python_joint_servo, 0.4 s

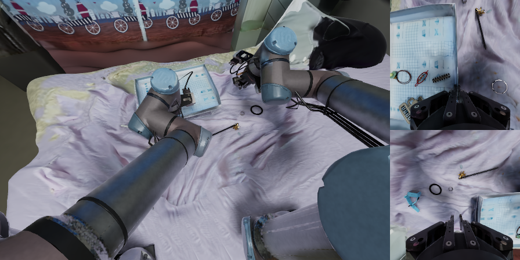R joints 76 -79 114 -142 -86 -13, 594 -270 183, 31 0 -95, 0 100 0, 16. L joints 50 -73 114 -137 -84 -132, 529 53 121, 16 1 -99, -98 -6 -16, 3. Camera 162 36 785, 40 -9 -91, -21 -98 0
right.servo_j([1.328, -1.385, 1.993, -2.473, -1.497, -0.219])
right.gripper.move(0.016)
left.servo_j([0.878, -1.279, 1.982, -2.396, -1.464, -2.305])
left.gripper.move(0.003)

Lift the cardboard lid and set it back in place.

left.servo_j([0.881, -1.312, 1.967, -2.351, -1.466, -2.301])
left.gripper.move(0.000)
